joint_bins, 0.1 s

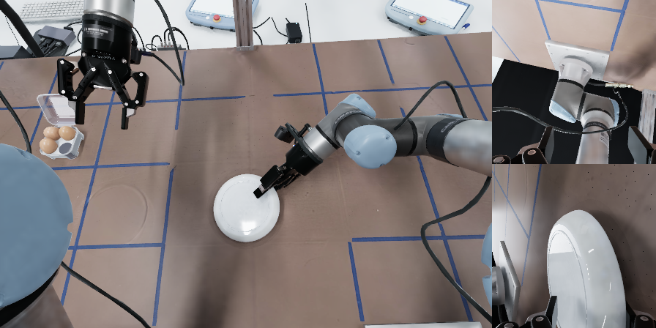R joints 92 -60 109 -105 -44 -44, 432 -31 48, -43 71 -56, 28 -49 -83, 59. L joints -92 -130 -46 -153 98 -13, 482 255 324, -85 16 -50, -3 -97 -26, 70. Camera 223 -15 694, 42 4 -91, -2 -100 -5

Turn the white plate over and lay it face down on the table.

127 127 128 127 125 129 174 128 128 128 128 128 128 204
